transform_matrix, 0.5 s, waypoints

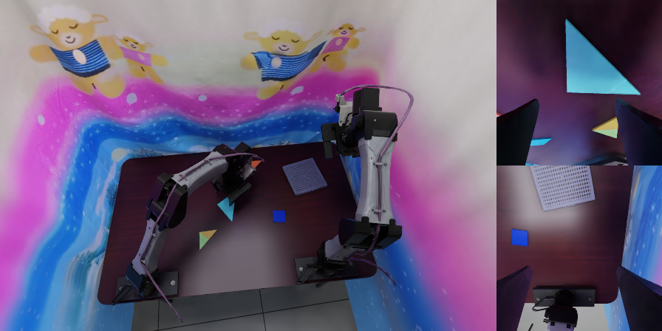R 274 -356 316, 45 0 -89, 0 -100 0, 87. L 297 25 49, -1 1 -100, -79 -61 0, 77. Camera -162 -41 1000, 53 -3 -85, -10 -100 -2
right matrix: 0.891 0.000 0.454 0.274 -0.002 -1.000 0.002 -0.356 0.454 -0.003 -0.891 0.316; gripper: 0.087
left matrix: 0.612 -0.791 -0.007 0.297 -0.791 -0.612 0.010 0.025 -0.012 -0.001 -1.000 0.049; gripper: 0.077

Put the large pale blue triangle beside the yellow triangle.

right matrix: 0.890 -0.001 0.456 0.274 -0.002 -1.000 0.002 -0.356 0.456 -0.003 -0.890 0.316
left matrix: 0.840 -0.543 -0.008 0.292 -0.543 -0.840 -0.003 0.013 -0.005 0.007 -1.000 0.015; gripper: 0.078
